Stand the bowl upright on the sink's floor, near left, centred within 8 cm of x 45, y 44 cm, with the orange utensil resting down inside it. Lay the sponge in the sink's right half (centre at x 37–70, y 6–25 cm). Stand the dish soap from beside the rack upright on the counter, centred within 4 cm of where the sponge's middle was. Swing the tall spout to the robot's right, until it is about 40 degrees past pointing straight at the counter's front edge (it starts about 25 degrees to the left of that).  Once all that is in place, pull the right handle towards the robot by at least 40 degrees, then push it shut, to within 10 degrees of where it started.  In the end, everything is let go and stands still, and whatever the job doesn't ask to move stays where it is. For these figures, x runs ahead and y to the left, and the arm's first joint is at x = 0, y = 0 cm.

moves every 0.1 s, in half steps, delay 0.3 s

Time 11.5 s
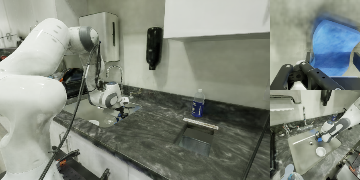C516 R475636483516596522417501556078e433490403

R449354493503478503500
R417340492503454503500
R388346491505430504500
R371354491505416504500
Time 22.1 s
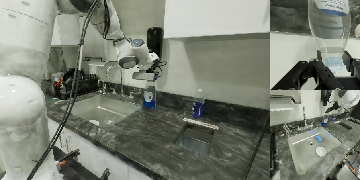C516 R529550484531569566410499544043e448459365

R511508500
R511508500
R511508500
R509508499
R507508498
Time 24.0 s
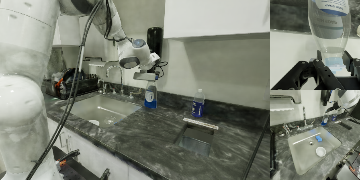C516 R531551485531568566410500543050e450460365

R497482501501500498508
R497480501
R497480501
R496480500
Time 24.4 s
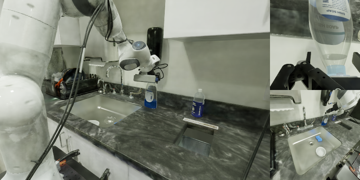C516 R531554484531569565410500543076e450461366

R496480500
R496482500
R496482499
R496482499
R490480487
R484478475
R473476449
R459472424
R446476402
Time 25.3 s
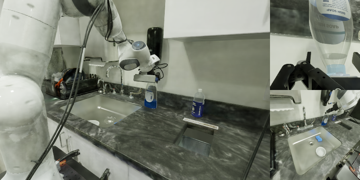C516 R531553484532569565410500543076e450461366

R435480391
R416516406490492503500
R402550426483486506500
R387590454475482510500
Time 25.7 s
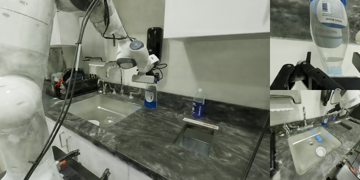C516 R528553476532568566410500544076e448458362

R382618474472480513500
R378634487468480516500
R383642493468482516500
R382640495466484515500
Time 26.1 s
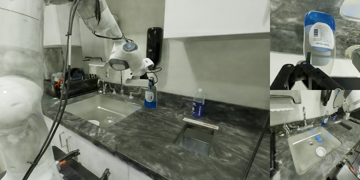C516 R516562467527574561408502539076e443455358

R377634495466484515500
R365616493458480520491
R354602491451478526491
R347580486447476531486
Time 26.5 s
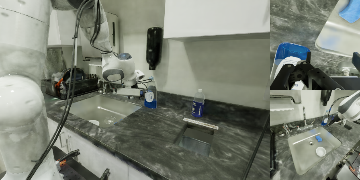C516 R496586466514586548403502526076e443458365

R343564484445476530493
R344556487445476530486
R346554488444476530492
R359554488447478527488
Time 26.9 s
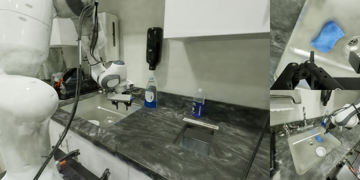C516 R474600466498596530401494513063e439461373

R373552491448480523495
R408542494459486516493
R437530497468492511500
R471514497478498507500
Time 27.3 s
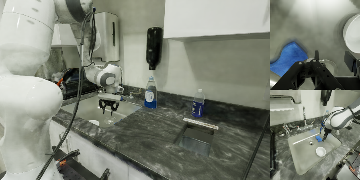C516 R449608463481598503402481500048e435464379

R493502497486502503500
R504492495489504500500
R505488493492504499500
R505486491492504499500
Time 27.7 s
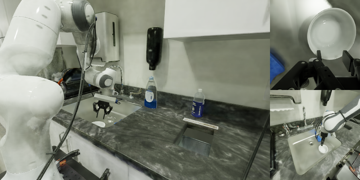C516 R438614463475596489403474496044e435470386

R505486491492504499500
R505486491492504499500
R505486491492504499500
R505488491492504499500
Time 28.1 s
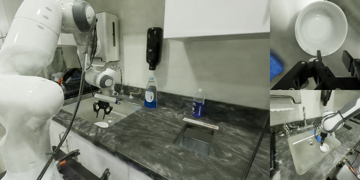C516 R438615464474596488404474496044e435470387

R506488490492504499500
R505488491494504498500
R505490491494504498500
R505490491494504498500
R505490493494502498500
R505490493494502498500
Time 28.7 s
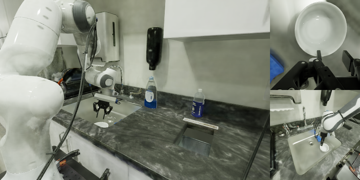C516 R438614464474596487404474497044e435470387

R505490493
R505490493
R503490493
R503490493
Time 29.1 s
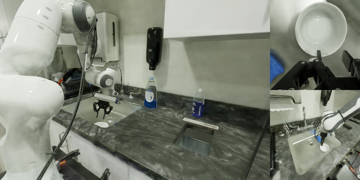C516 R438614464475596487403474497044e435470387

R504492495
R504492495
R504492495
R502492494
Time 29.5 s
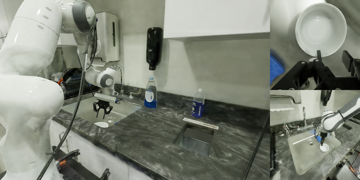C516 R438614463475596486403474498044e435470387

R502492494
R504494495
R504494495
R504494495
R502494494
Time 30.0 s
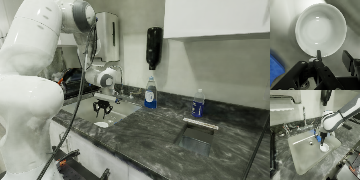C516 R438614463475596486403474498044e435470387

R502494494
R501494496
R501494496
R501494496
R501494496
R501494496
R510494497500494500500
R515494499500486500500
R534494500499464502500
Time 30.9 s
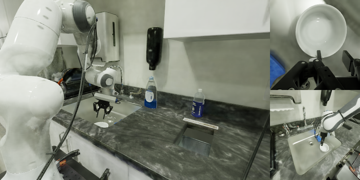C516 R438614463475596485403474499044e435470387

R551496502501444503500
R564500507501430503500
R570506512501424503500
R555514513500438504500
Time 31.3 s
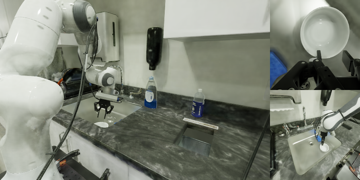C516 R441613462477596482404475490044e436471387

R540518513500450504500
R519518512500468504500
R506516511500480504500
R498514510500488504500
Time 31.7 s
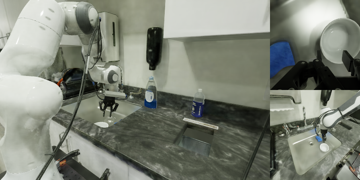C516 R451611462484596476411476461044e438472388

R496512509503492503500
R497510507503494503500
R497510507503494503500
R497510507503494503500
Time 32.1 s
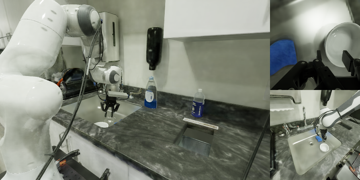C516 R453612462486596474415475453044e439473389

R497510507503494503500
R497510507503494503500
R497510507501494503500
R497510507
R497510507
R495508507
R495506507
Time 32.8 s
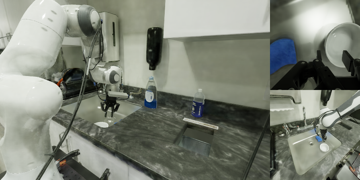C516 R453612463486596474416474452044e439474389

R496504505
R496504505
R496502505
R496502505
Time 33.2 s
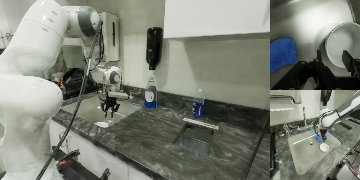C516 R453613463486595474417474451044e439474390

R494502504
R495502502
R495502502
R495502502
R495502502
R495502502
R493518497
R490534494
R487568484
R483596478
R483598476
R485586477
R490552487
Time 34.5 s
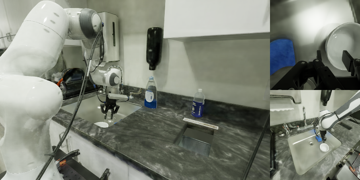C516 R452617462485595473417473451044e440476392

R495524496
R498504499
R499496502
R499494502
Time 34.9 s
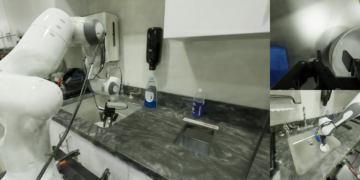C516 R450630459485595472417473451044e441482396

R497494501
R497494501504500500460
R497494501504500500460
R500494500504502500460
R500494500504502500469
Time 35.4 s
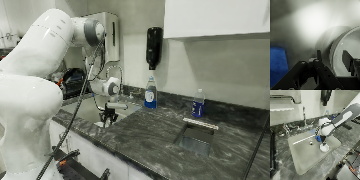C516 R450630459485595473417473451041e441482396

R500494500504502500478
R500494500504502500488
R499496497504502500494
R499496497504502500494
